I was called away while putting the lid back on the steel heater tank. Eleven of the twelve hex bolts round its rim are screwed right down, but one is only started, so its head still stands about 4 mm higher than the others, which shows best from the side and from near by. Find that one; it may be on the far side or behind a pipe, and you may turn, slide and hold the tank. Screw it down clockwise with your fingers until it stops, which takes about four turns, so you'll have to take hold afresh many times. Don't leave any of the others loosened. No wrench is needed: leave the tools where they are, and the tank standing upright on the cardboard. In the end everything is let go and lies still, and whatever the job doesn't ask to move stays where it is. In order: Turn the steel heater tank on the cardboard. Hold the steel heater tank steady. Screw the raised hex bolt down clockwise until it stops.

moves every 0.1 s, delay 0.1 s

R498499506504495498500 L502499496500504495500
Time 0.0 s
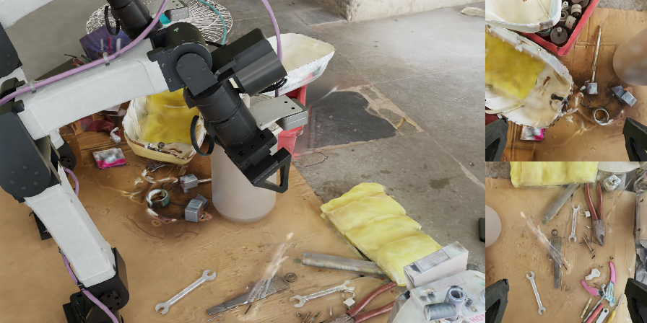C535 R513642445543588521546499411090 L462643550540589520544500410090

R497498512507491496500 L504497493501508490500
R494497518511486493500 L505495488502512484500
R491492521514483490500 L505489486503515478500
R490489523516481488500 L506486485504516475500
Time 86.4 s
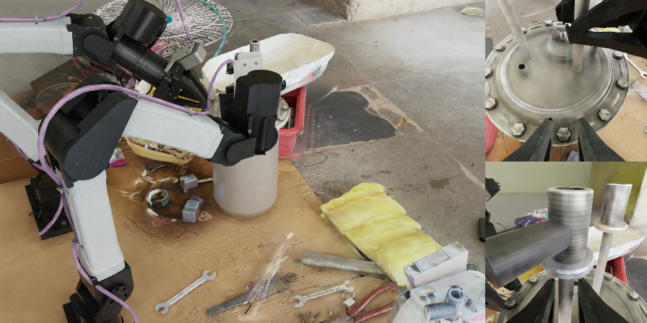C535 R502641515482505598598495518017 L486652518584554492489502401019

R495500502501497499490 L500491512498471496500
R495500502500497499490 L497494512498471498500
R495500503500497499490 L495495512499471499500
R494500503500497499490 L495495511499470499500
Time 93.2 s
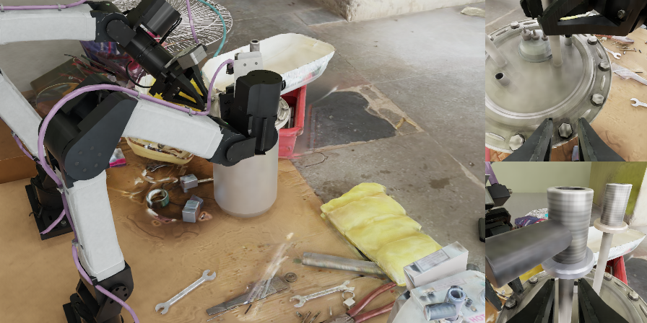C535 R502641515482505598598495518017 L486654518576556466458502409019

R494500502500497499490 L504488508497472496500
R494500502500497499490 L504488509497471496500
R495500502500497499490 L503488509497471495500
R494500502500497499490 L502488511497470495500
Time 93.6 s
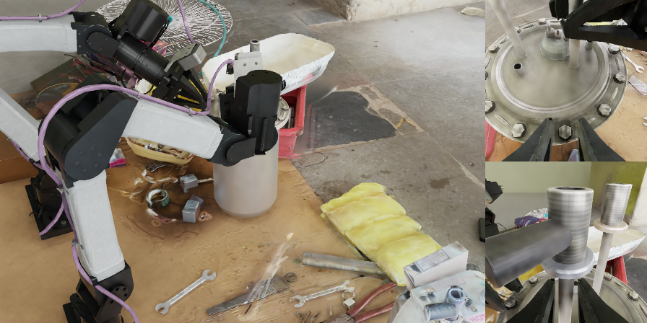C535 R502641515482505598598495518017 L486653518582555486482502402019

R494500503500497499490 L501489511497470495500
R494500503500497499490 L500489512497470495500
R494500502500497499490 L498492512498470497500
R495500502500497499490 L496493512498470499500
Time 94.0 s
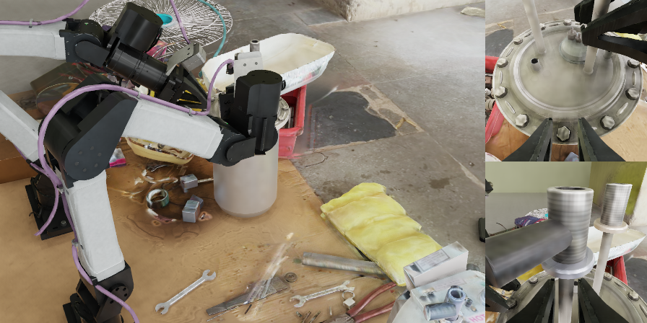C535 R502641515482505598598495518017 L486652518584554507507502400019

R494500502500497499490 L496493512498470499500
R495500502500497499490 L496492512498470498500
R494500503500497499490 L498489511499470496500
R494500503500497499490 L498486510499470495500
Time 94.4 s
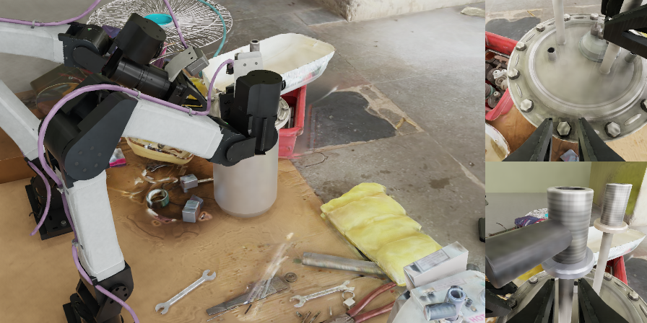C535 R502641515482505598598495518017 L486654518578556527531503405019

R494500502500497499490 L498487509499473495500
R495500502500497499490 L498489508499475496500
R494500503500497499490 L498494507499481496500
R495500502500497499490 L498497506499487497500
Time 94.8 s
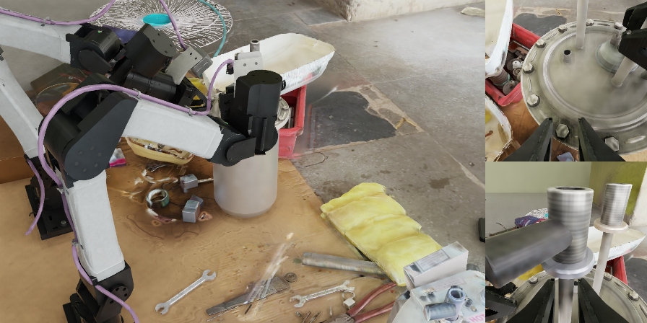C535 R502641515482505598598495518017 L486653518571554545551503414019

R495500502500497499490 L498499505499491497500
R494500503500497499490 L499498503499494498500
R494500502500497499490 L500502501499497499500
R494500502500497499490 L500504500
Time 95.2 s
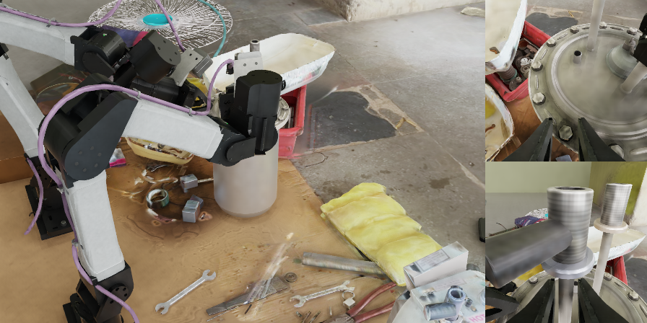C535 R502641515482505598598495518017 L486654519568553551559502419019

R495500502500497499490 L500503500
R495500502500497499490 L500503500
R494500502500497499490
R494500503500497499490
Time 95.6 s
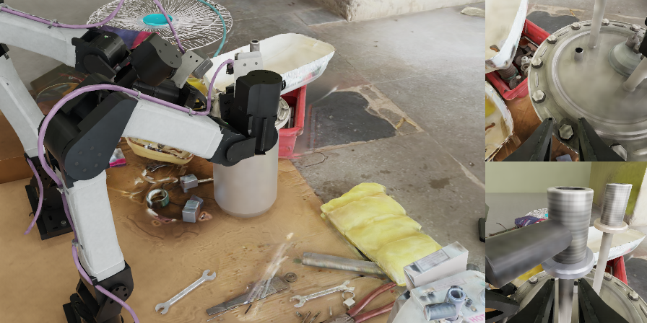C535 R502641515482505598598495518017 L486655519568553551559502419019

R494500503500497499490
R494500502500497499490
R495500502500497499490
R495500502500497499490
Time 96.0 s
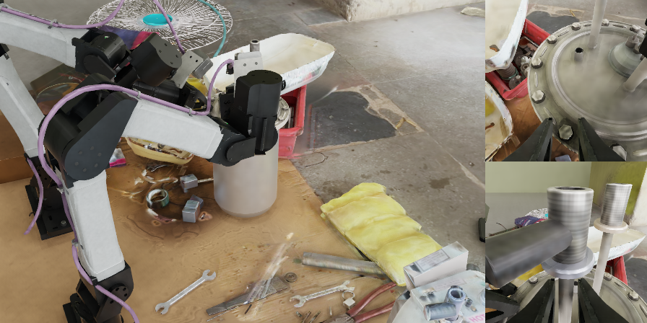C535 R502641515482505598598495518017 L486655519568553551559501420019

R494500502500497499490
R494500503500497499490 L502499497498503500480
R494500503500497499490 L504498495497505499480
R495500502500497499490 L504498493497510499490
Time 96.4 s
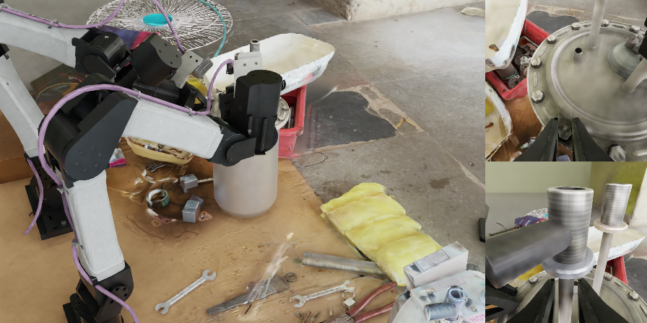C535 R502641515482505598598495518017 L486655519568553551559501420011

R495500502500497499490 L505498490498516499490
R495500502500497499490 L505497488498524499490
R494500503500497499490 L506496486499529499490
R494500503500497499490 L505495485499533499490
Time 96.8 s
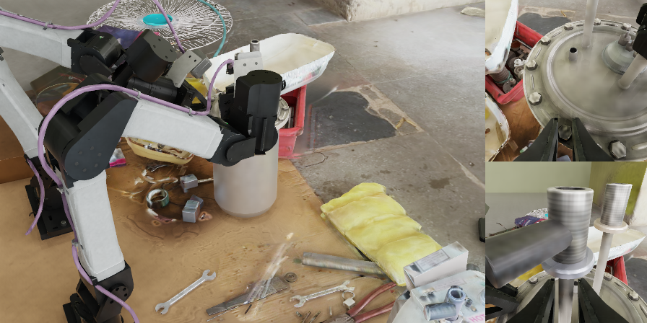C535 R502641515482505598598495518017 L486655519573553544551501414011

R495500502500497499490 L505495484499534498490
R495500502500497499490 L504494484500535498490
R494500503500497499490 L503493483500535497490
R494500502500497499490 L502494483500535498490
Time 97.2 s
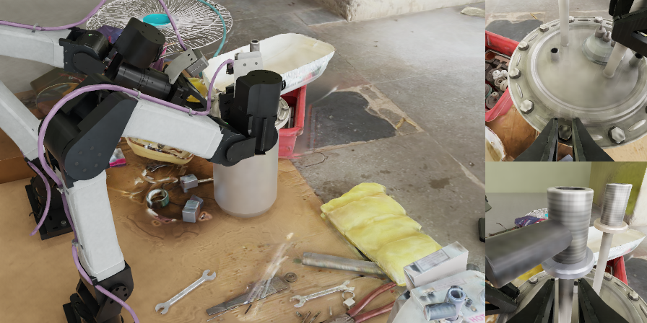C535 R502641515482505598598495518017 L486655519581553524528500404011

R495500502500497499490 L501495483500535498490
R494500502500497499490 L499494483499535499490
R494500503500497499490 L498494483499534499490
R494500502500497499490 L497493483499534498490
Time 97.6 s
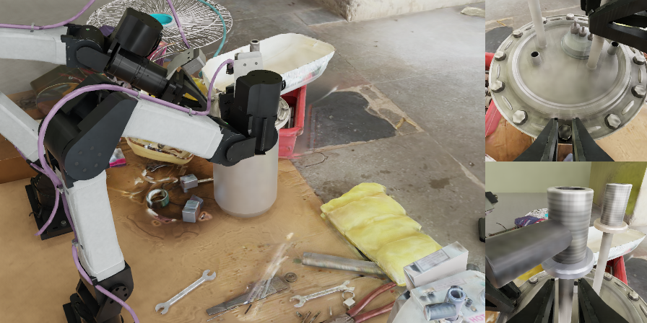C535 R502641515482505598598495518017 L486655518585553502502500400011

R494500502500497499490 L497492483499534498490
R494500502500497499490 L496492484499534497490
R494500502500497499490 L496491485499533497490
R494500502500497499490 L495490485499533496490
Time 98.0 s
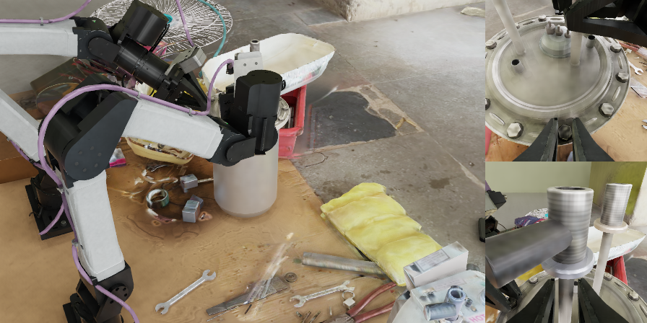C535 R502641515482505598598495518017 L486655518582553480477500403011

R494500502501497499490 L495490486499532496490
R494500502500497499490 L495489487499532495490
R494500502500497499490 L495489488499532494490
R494500502500497499490 L495488489499531494490
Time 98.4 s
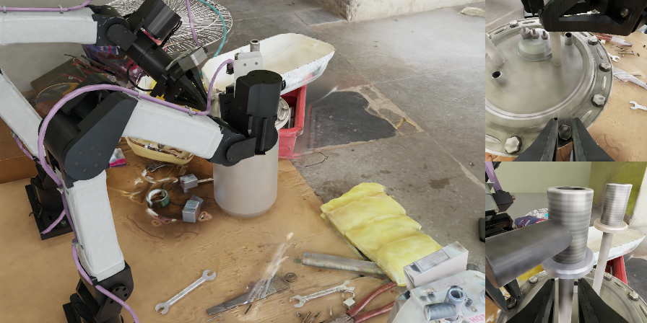C535 R502641515482505598598495518017 L486655518574554460452500412011

R494500502500497499490 L495488489498530494490
R494500502500497499490 L495488491498529494490
R494500502501497499490 L496488492497528494490
R494500503500497499490 L497488493496523495490
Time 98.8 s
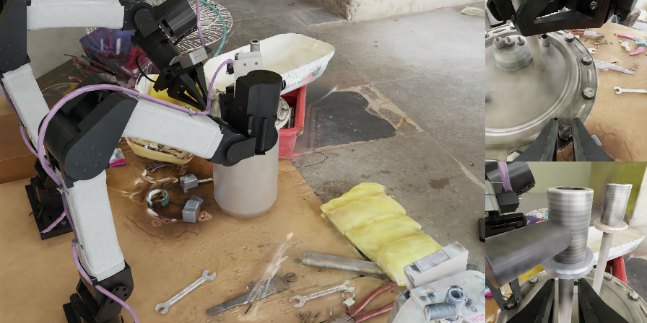C535 R502641515482505598598495518017 L486655518561554442431500428011

R494500502500497498490 L498489494496517495490
R494500502500497498490 L500487496497510495514
R494500502500497498490 L502486498497504494507
R494500502500497498490 L502487499498499496508
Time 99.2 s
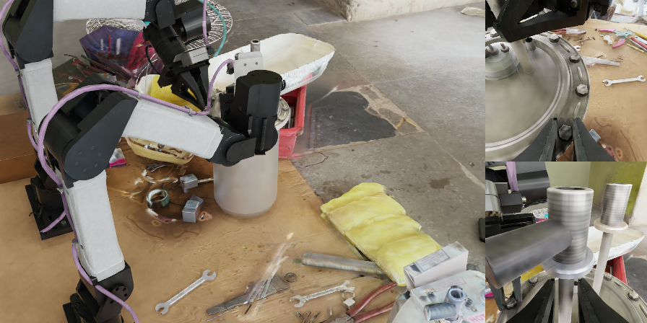C535 R502641515482505598598495518017 L486655518551554434421500439016

R494500502501497499490 L501489501499495499500
R494500502500497499490 L501488500498489499500
R494500502500497499490 L502486500498484499500
R494500502500497499490 L502486500498479498500
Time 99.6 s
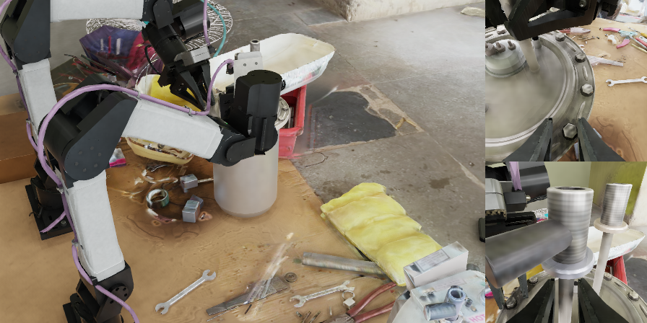C535 R502641515482505598598495518017 L487655519555555437425500434019

R494500502500497499490 L504485501497476497500
R494500502501497499490 L504487502497474497500
R494500502500497499490 L505487504497473496500
R494500502500497499490 L506487505497473496500
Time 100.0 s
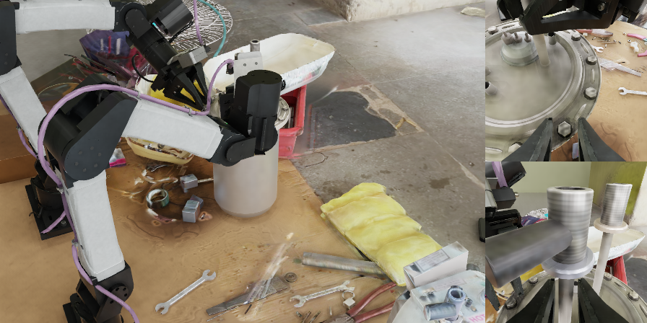C535 R502641515482505598598495518017 L486654518568556452442501419019

R494500502500497499490 L506486506497473496500
R494500502500497499490 L506486507497473496500
R494500502500497499490 L505487508498473495500
R494500502500497499490 L504488508498472495500
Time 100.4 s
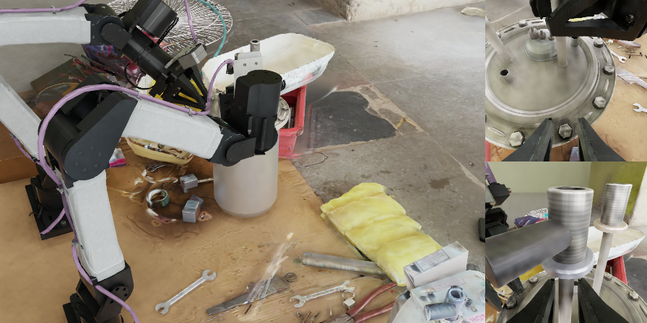C535 R502641515482505598598495518017 L486653518578555471465501407019

R494500502500497499490 L503488509498472495500
R494500502500497499490 L502487510498471495500
R494500502500497499490 L502487511498471495500
R494500502500497499490 L501489511498471495500
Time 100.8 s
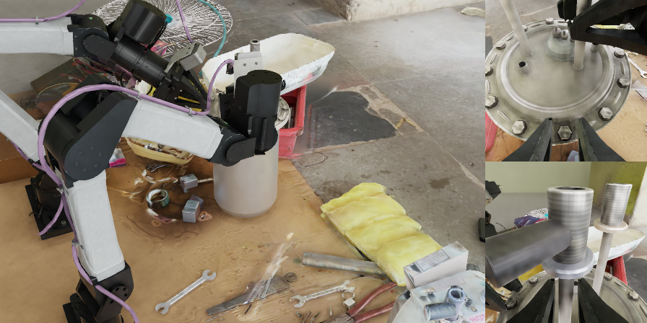C535 R502641515482505598598495518017 L486653518583555489486501401019

R494500502501497499490 L500489512498471495500
R494500502500497499490 L498492512499471497500
R494500502500497499490 L496493512499470499500
R494500502500497499490 L495492511499470499500
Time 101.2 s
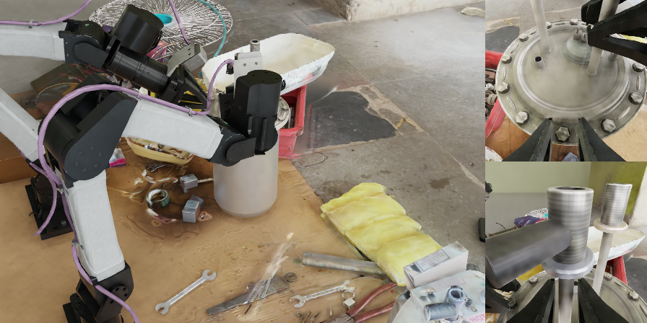C535 R502641515482505598598495518017 L486653518583554512513501401019

R494500502500497499490 L495492512499470498500
R494500502500497499490 L497488512499470497500
R494500502500497499490 L497486512500471495500
R494500502500497499490 L498487510500473496500
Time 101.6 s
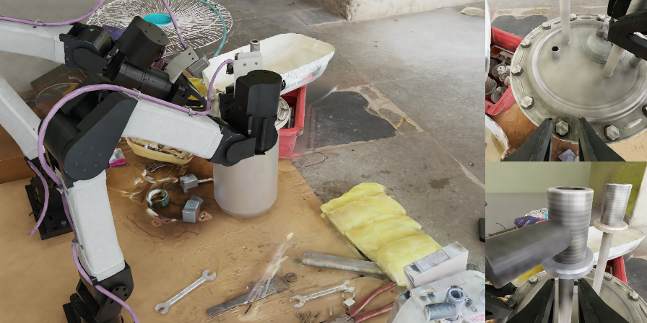C535 R502641515482505598598495518017 L486654518578556530535502406019

R494500502500497499490 L497489508500476496500
R494500502500497499490 L497493507500482497500
R494500502500497499490 L497496506499487497500
R494500502500497499490 L498498505499492497500
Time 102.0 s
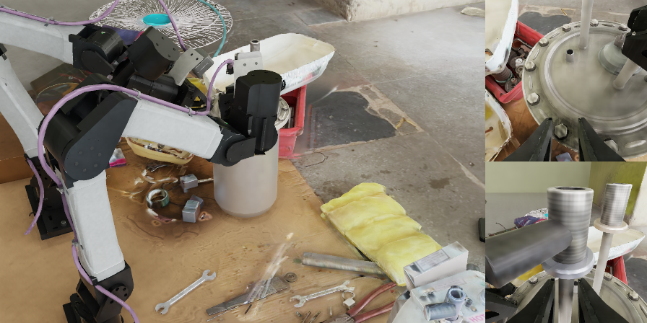C535 R502641515482505598598495518017 L486654518569554547555503416019

R494500502500497499490 L500497503499495498500
R494500502500497499490 L500500501
R494500502500497499490 L500503500
R494500502500497499490 L500502500
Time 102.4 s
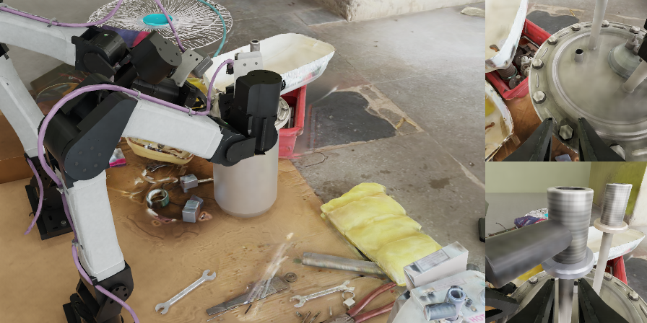C535 R502641515482505598598495518017 L486654519568553551559501420019

R494500502500497499490
R494500502500497499490
R494500502500497499490
R494500502500497499490
R494500502500497499490
R494500502500497499490
R494500502500497499490
R494500502500497499490
R494500502500497499490 L502499498499503500480
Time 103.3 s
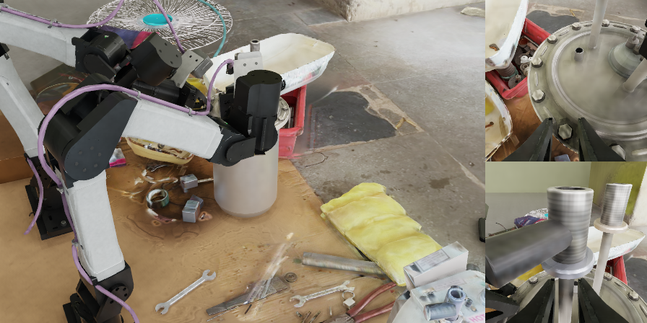C535 R502641515482505598598495518017 L486655519568553551560501420019

R494500502500497499490 L504499495497505499480
R494500502500497499490 L505499493498511499490
R494500502500497499490 L506499490498517499490
R494500502500497499490 L506498488499524499490
